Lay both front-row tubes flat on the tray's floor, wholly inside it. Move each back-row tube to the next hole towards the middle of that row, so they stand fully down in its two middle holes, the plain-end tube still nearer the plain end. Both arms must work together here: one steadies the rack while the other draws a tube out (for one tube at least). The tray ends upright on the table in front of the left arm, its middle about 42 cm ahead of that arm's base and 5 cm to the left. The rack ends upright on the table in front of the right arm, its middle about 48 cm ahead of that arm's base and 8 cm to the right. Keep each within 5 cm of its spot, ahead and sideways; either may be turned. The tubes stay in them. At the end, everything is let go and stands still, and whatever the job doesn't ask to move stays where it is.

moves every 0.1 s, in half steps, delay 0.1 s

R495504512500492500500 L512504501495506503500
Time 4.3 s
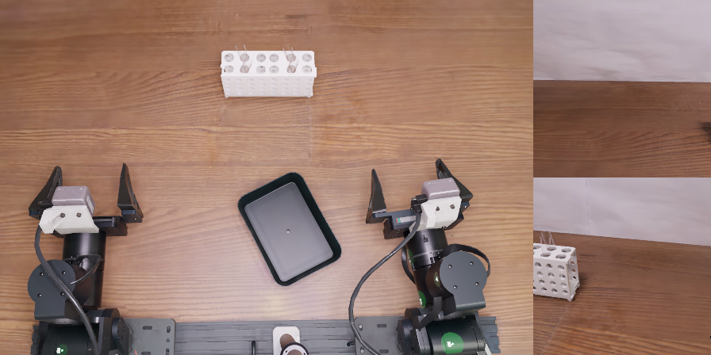C574 R547678308486510599599496515097 L430674306497505600600500503096

R490506523500484500500 L523506501488512504500
R483510536497476499500 L540510504480522508492
R473502539504468500500 L555506503474532511492
R465484541515462499500 L564500501472536512490
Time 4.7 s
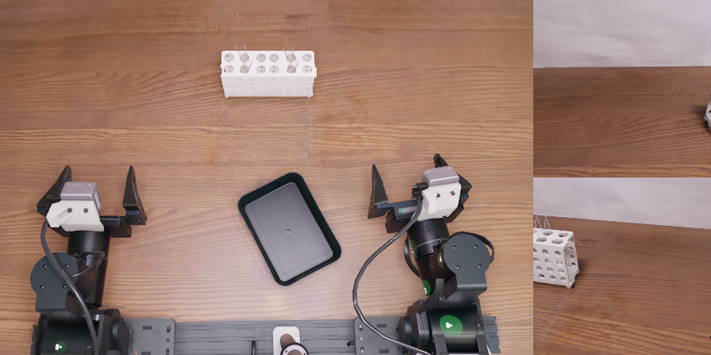C574 R548684312480520596598500520097 L434678307504516599600502496089

R461470543522460500500 L568500501472540512494
R460462548527456500500 L568504501471540513491
R458454553529454499500 L568508501472540515494
R457446565530448498500 L567508499472540515491
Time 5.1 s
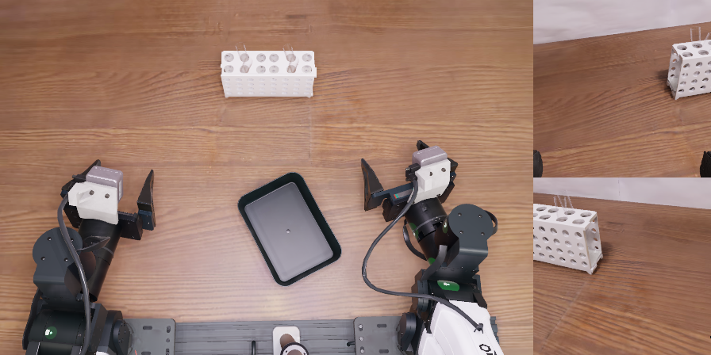C574 R544692319464525590593505536097 L443680308520534592597505477078

R455440575532444497500 L569506498472540512494
R455450578530440498500 L567504499472540512492
R454474571521438498500 L567506499472540512494
R453496565514438497500 L566512497472540510492
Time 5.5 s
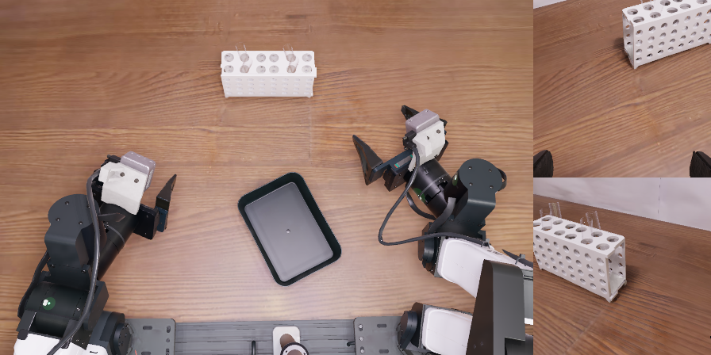C574 R539687333442517580581502559097 L453683308534551579590505458067

R453510562508438498500 L565514496472540510495
R455524557504438498500 L565520496472542510493
R456540554497440499500 L565520496473542509495
R466536526494456501500 L547510496482530505500
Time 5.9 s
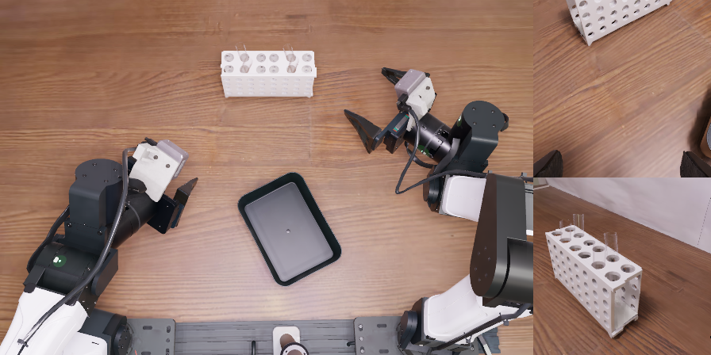C574 R534688346423514562562496578097 L462688309543567560581502441058

R465546523490456503500 L548514493482530505500
R459552526489452501500 L551514494480532506500
R466546526489460501500 L546510497484528504500
R468548521488462502500 L547520496479530504493
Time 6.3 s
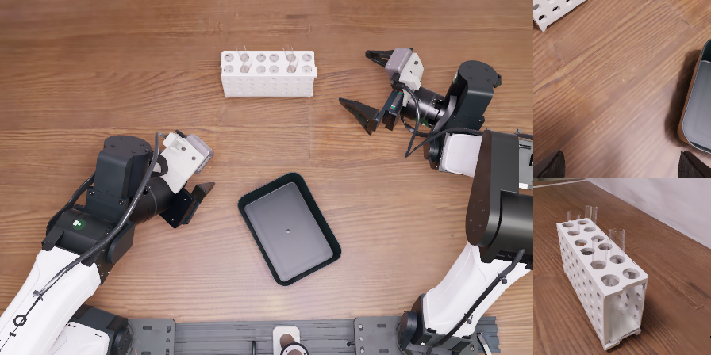C574 R531693355413515546546495589097 L469693309547576546572497431058

R471548508486462503500 L548522493479530504493
R473544509487468505500 L545518495481528503500
R477540499484472504500 L541518492483526502500
R477536487484476504500 L536512491485524501500
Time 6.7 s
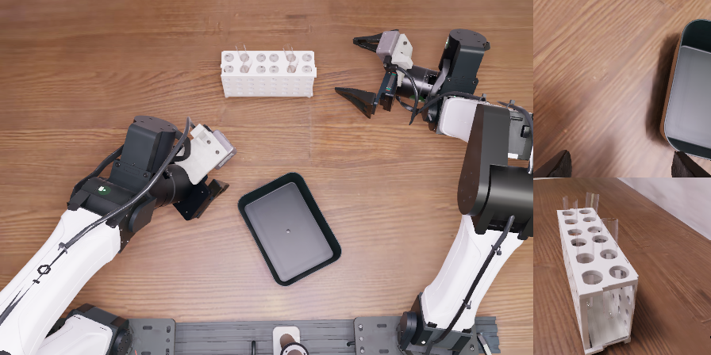C574 R529698360407516534534495594097 L474697309549581532564492424052

R479530490485478506500 L537512492483522502500
R479528490485482506500 L534512491485520501500
R481526485486484507500 L526508489487516500500
R484522486486486507500 L521506489488516499494
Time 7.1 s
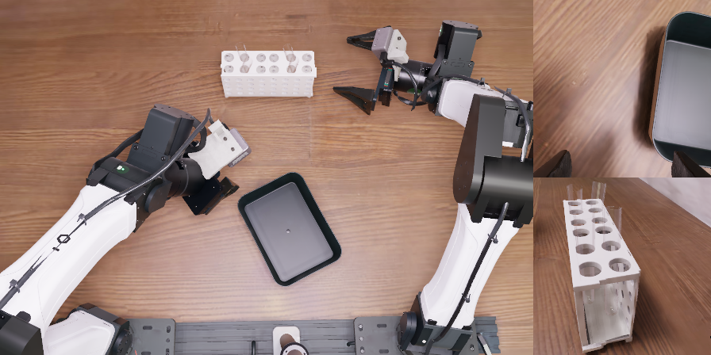C574 R528700362406518528528495596097 L478700309549584523558488419052

R485518488488486506500 L521504489488514499494
R485516492488486506500 L522506491488514499500
R482516491488486506500 L524506490488514499500
R482518487486486507500 L521506489488514499500
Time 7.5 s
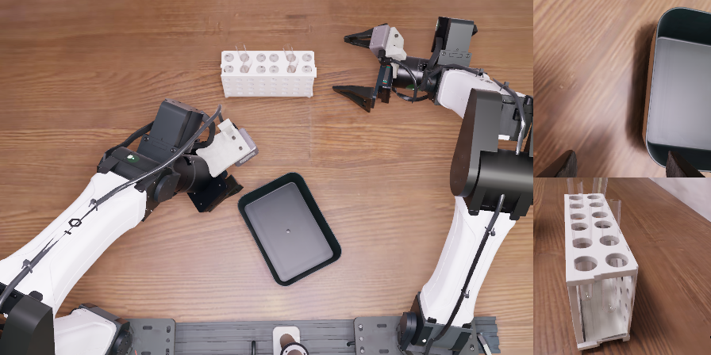C574 R527702364405518525524494597097 L480702309548586517555486417046

R484516481484488508500 L517502489492512497500
R485514481484492508500 L512498489494508497500
R487510480485494510500 L510496488494506497500
R488508481487494509500 L509496491494506497500
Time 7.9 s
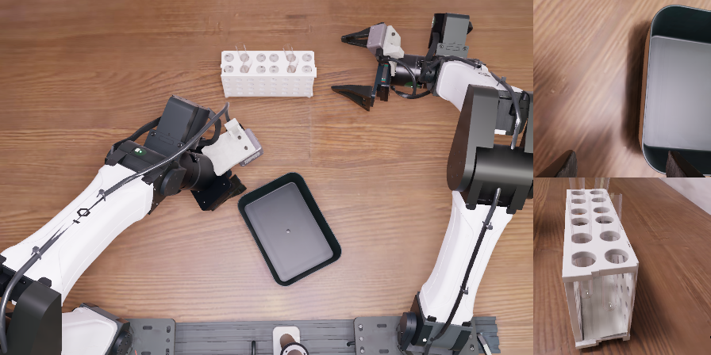C574 R527703364404519522522495597097 L481703309548586515553485416046

R488508481487494509500 L509496491494506497500
R488508481487494509500 L509496491495506496500
R489508483488494506500 L507496492496504497500
R492508488489496506500 L505498493
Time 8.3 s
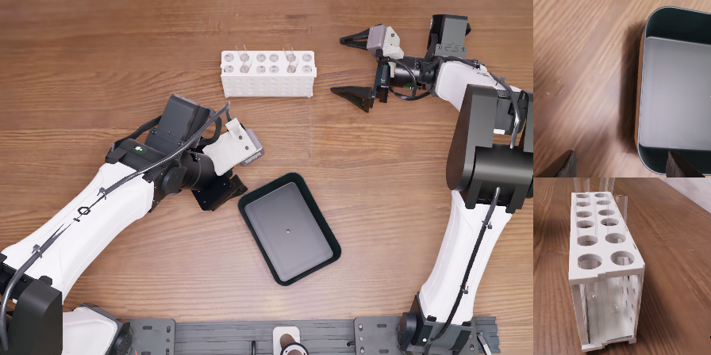C574 R526703362403517520520499598097 L482702308550586512551483416046

R497502495495498503500 L503498496
R501496502
R502494504
R502496504
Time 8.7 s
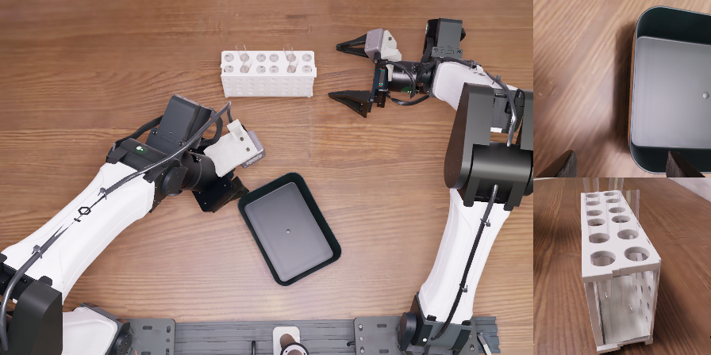C574 R525704361403516518519502598097 L483702308550586511550482415046

hold
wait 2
L507510505500502500500
L516520510
L529536517500506500495
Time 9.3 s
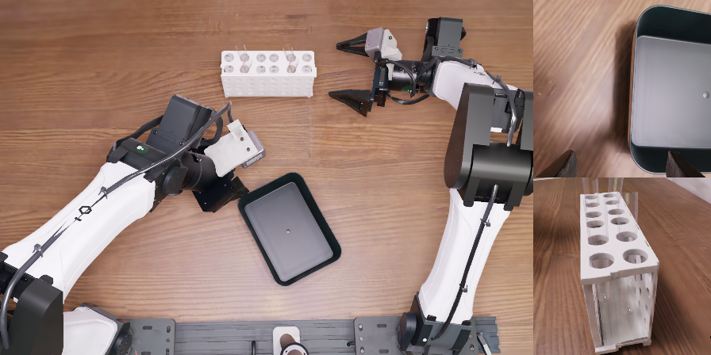C574 R525704361403516518519502598097 L483704308550586510550481415046

L541546522504510498495
L543546527505508497500
L542544525507506496500
L540536524509502495500
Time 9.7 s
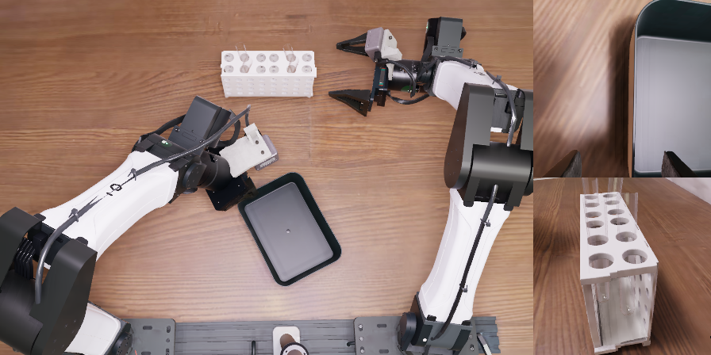C574 R525704361403516518519502598097 L488713309549587505546479413042

L536534522509500495500
L531530520509498495500
L524530519507496496500
L515520517505494497460
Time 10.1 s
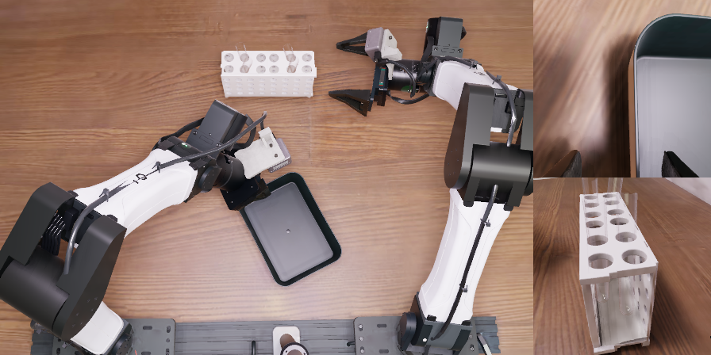C574 R525704361403516518519502598097 L493718310551586506543481412042

L506512512504494500460
L502504508503494501483
L499504507
L498504505
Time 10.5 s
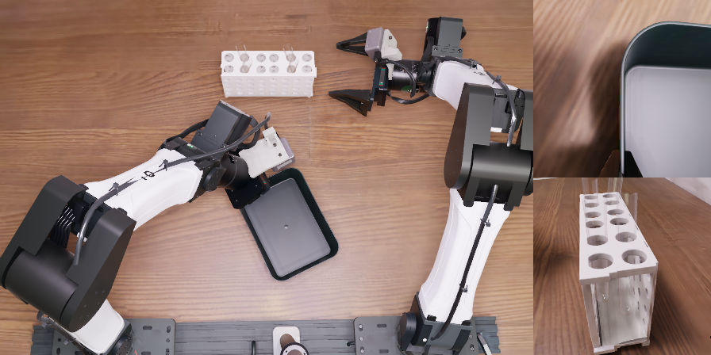C574 R525704361403516518519502598097 L494719311551586507543481412002

L498504505
L498490505
L498478501
L488458504500496500499
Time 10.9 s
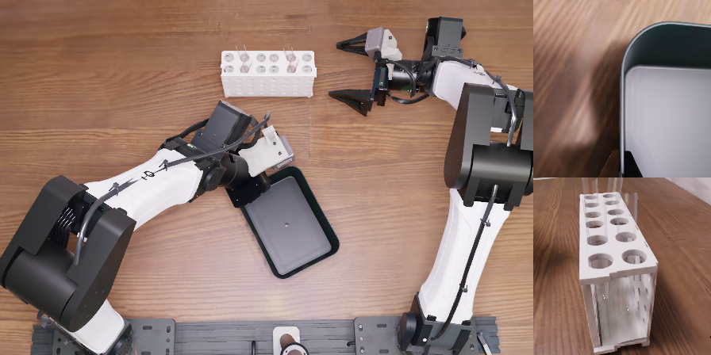C574 R525704361403516518519502598097 L494719312550586508545482413002

L480436506500492500499
L455434517502484499499
L433444528504476498499
L412464530502470499499
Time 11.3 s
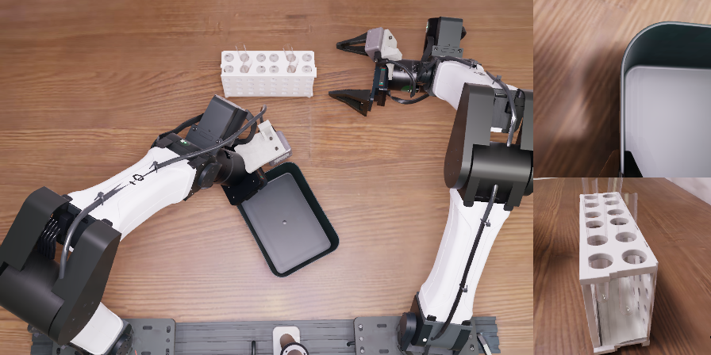C574 R525704361403516518519502598097 L490712314550586512550482415002

L405482522498468501499
L420492507496474502499
L420492507496474502499
L418490511498474501499
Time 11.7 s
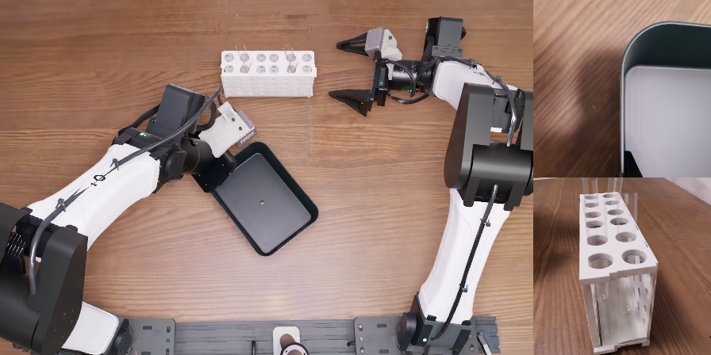C574 R525704361403516518519502598097 L477711319548586519563482424002

L409490516500470500499
L432492508500476500499
L433492505500478500499
L428492508500474500499
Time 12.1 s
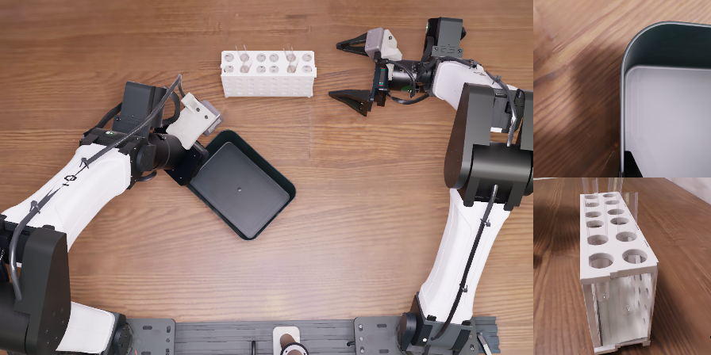C574 R525704361403516518519502598097 L466711323544586525573482434002

L413490514500470500499
L432490508500476500499
L436490506500476500499
L430490509500474500499
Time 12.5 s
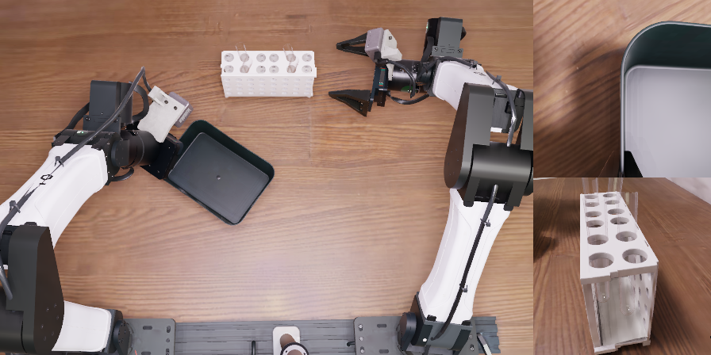C574 R525704361403516518519502598097 L454711326540586531582482445002

L414490513502468499499
L434490507502476499499
L439490509502476499499
L434490512503472501499
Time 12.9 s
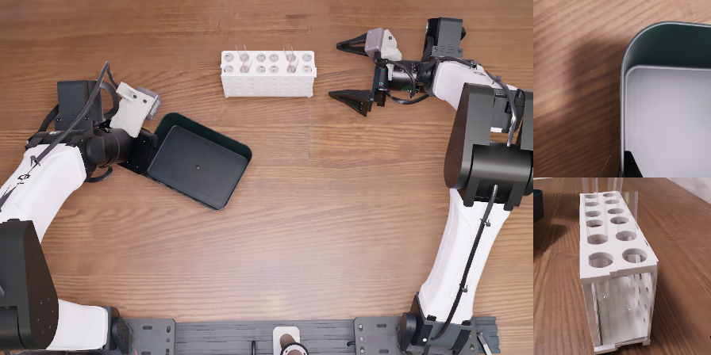C574 R525704361403516518519502598097 L443711329535586536589482458002

L422488518503468501499
L406490524503462501499
L406488528503462501499
L412490530504464500499
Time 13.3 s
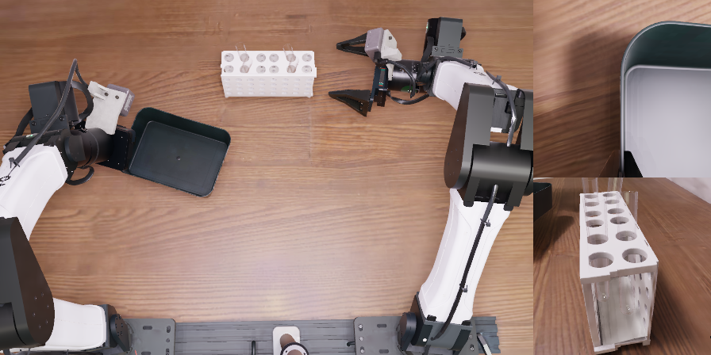C574 R525704361403516518519502598097 L430710331528587541595481475002

L413492532503464501499
L410494531503462501499
L416494530504464503499
L412494530504462503499
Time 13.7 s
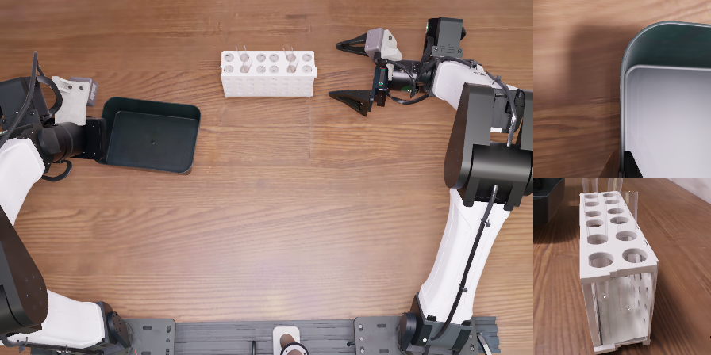C574 R525704361403516518519502598097 L417711335520587546598481493002

L413496527504462503499
L414496529504464503499
L439494521504474503499
L449496519504478503499
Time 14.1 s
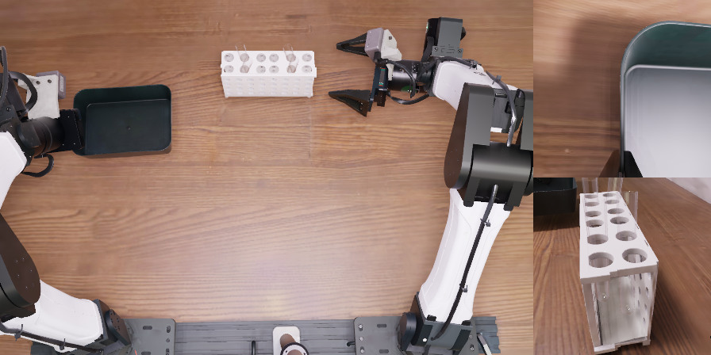C574 R525704361403516518519502598097 L406711338511587548598482510002

L455496517504480503499
L451498519504478503499
L452496516504480503499
L458494515504482503499
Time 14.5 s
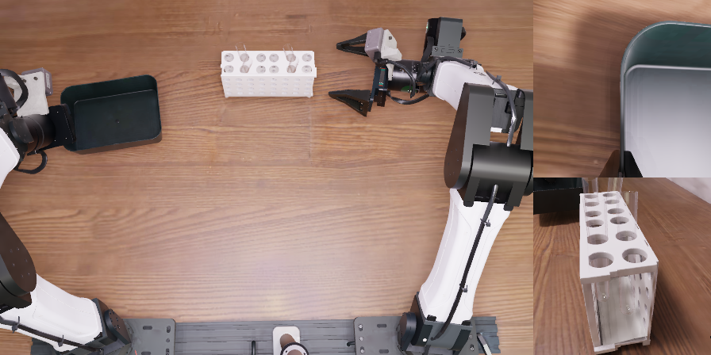C574 R525704361403516518519502598097 L401713339507587549597482518002

L463494515504486503499
L468498512504488503499
L470502511504490503499
L473504509504490503499
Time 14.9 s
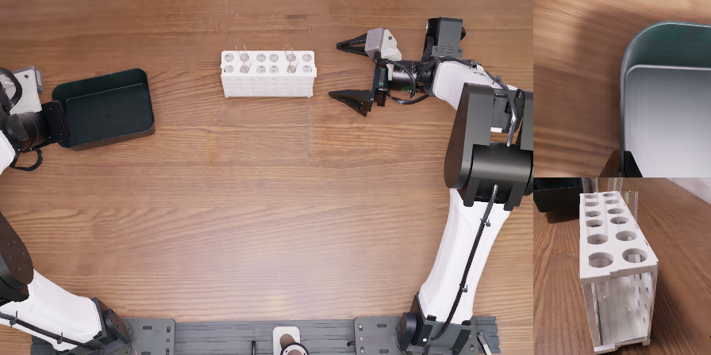C574 R525704361403516518519502598097 L398713340505587549596482523002

L473504509504490503499
L478498509505492504499
L480494508505494504499
L481492507504496503499
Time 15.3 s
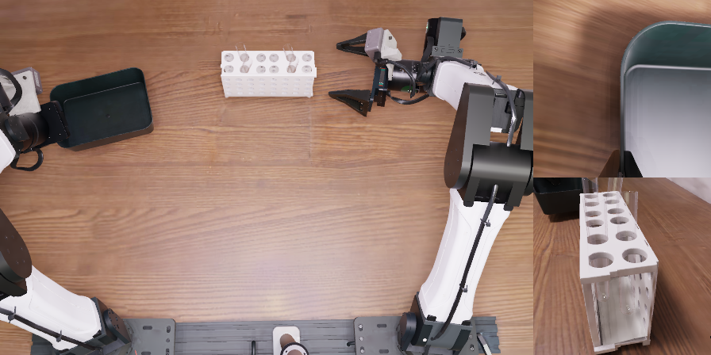C574 R525704361403516518519502598097 L397715341503587549595482526002

L484494504
L484494504
L484492504
L487494505
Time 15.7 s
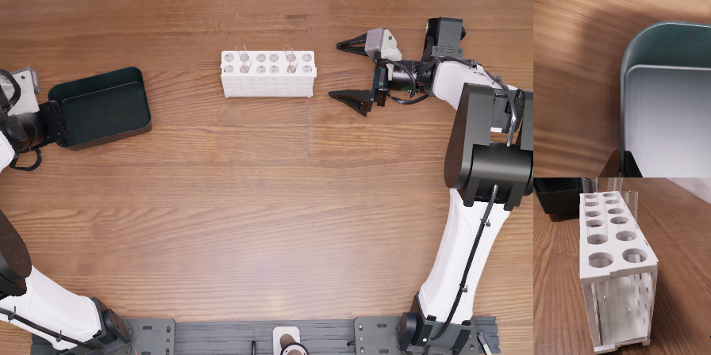C574 R525704361403516518519502598097 L396715341503587549595482527002

L492494506
L497498504
hold
hold
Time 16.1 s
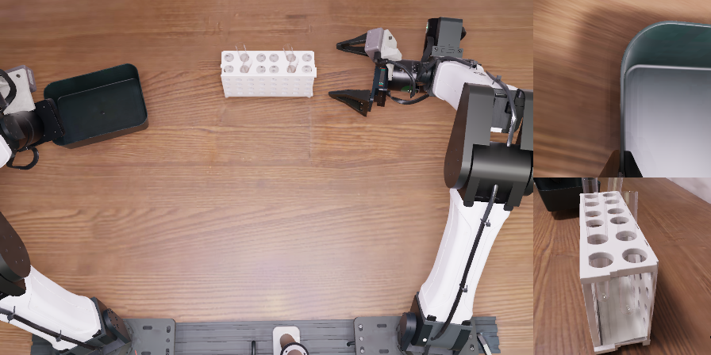C574 R525704361403516518519502598097 L395714342502586550595482527002

hold
R488504504500498500496 L500508500
R478508505500496500495 L500514500
R457516509500492500490 L501522497
R438524510500488500492 L503528496
R431526511498486501494 L503530494
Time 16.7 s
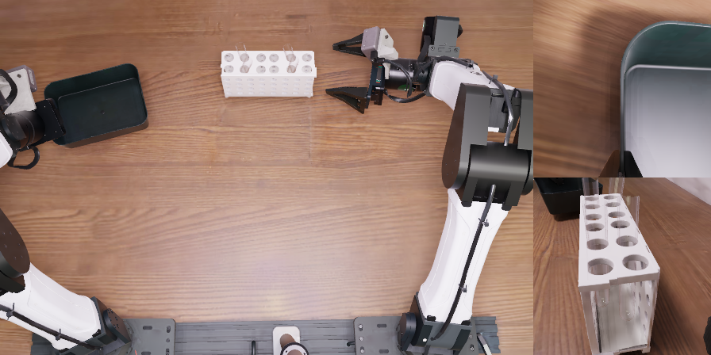C574 R521703361403516516516500599086 L394715343501586551595483527002

R435528513498488501500 L506534490
R448532513496490500500 L507528487
R459532512496492500500 L507520487
R474530511495494498500 L507512487497500499531
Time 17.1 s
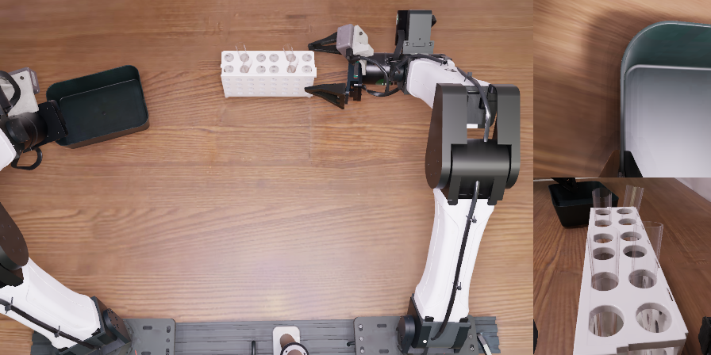C574 R512703362402516509509499600084 L394718343501586551595483527002

R486530507493498499500 L507512487497500499531
R491532505493500499500 L508514485497500499520
R494534501493500499500 L508512485
R494534501493500499500 L506506490
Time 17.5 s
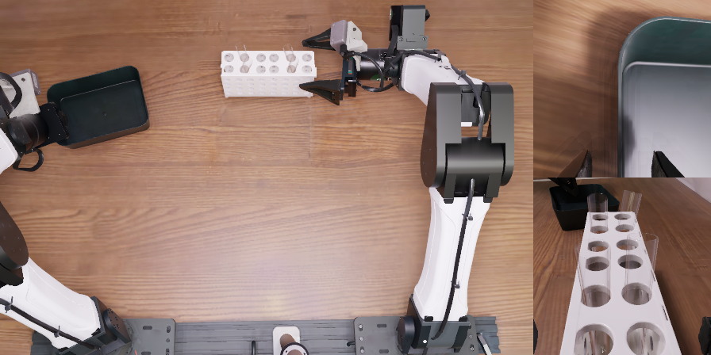C574 R511703363402516509509498600084 L395720342501586551595483527031

R493536499493498499500
R495532498493498499460 L500484491
R496520500496498500460 L500470482
R496502502500500500460 L505444470
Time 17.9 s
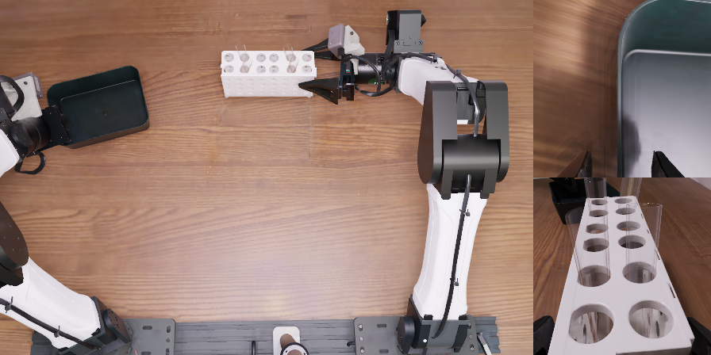C574 R510707363402516508508503600052 L395720341502586550595482527031

R497498504503500501460 L509418461504502503500
R499498503503500501460 L511424465
R500498500503500501460 L537440476506508503500
L562460486506514503500
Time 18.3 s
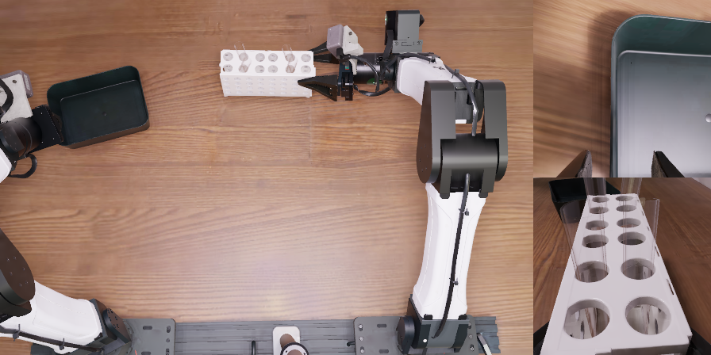C574 R510707363402516508508502600052 L395708338499584555595484527031

L578468489509516504500
L587460502514516509500
L581454512519514510500
L578452520524512512500
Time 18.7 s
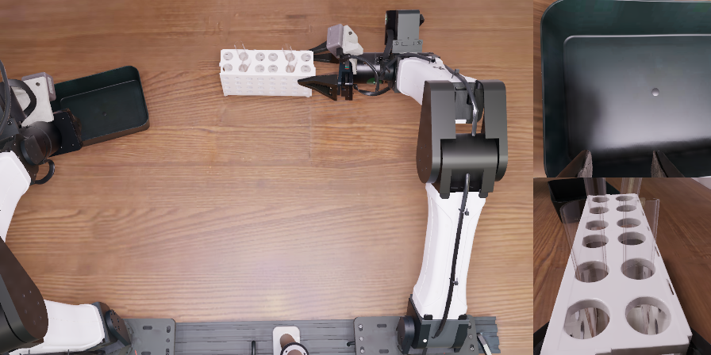C574 R510707363402516508509502600053 L410704336503582557598485516031

L548462518518506509500
L546462519521506510500
L552458523521506510500
L569454521524510512500
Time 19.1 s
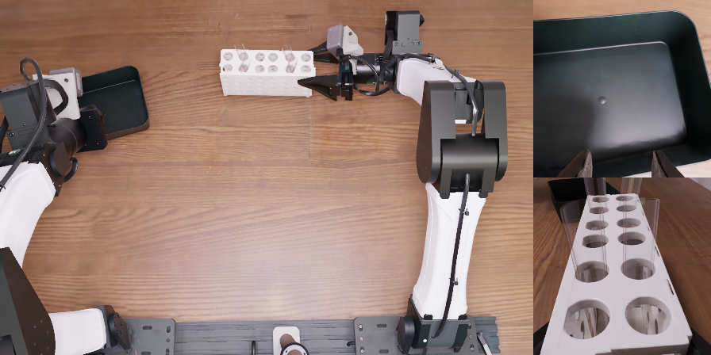C574 R510707363402516508508501600053 L420701338503578563599489509031

L553458520521508510500
L549458520522506509500
L553460520522506509500
L572458521525508509500
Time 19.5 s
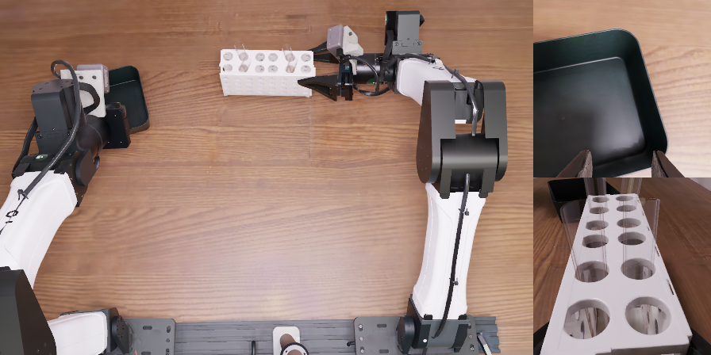C574 R510707363402516508508501600053 L430698340504573568600493501031

L555460519522506507500
L549460522524504508500
L554462522525504509500
L573462523528508510500
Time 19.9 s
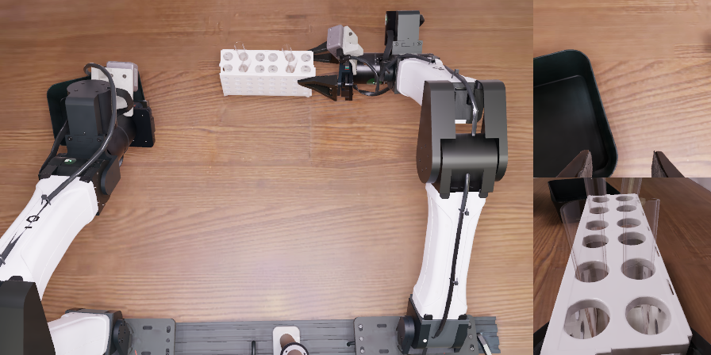C574 R510707363402516508508501600053 L441695341506568573600497494031

L555464519524506508500
L549470522524504508500
L553476524522506509500
L575482524525510509500
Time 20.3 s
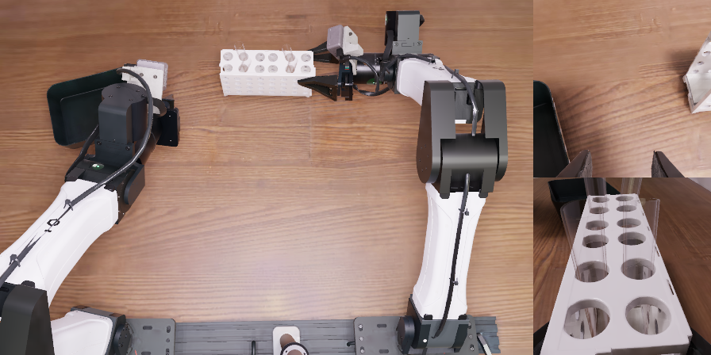C574 R510707363402516508508501600053 L452692343509560579599502487031

L558486520520508508500
L554484522522506509500
L559484523525506509500
L574488525526510511500
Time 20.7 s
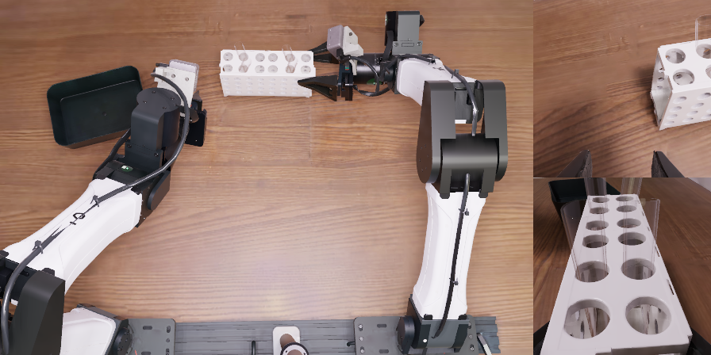C574 R510707363402516508508501600052 L463692345513554583598507481031

L558488520521508510500
L549478524522506509505
L546470528524506508500
L549472529523506506500
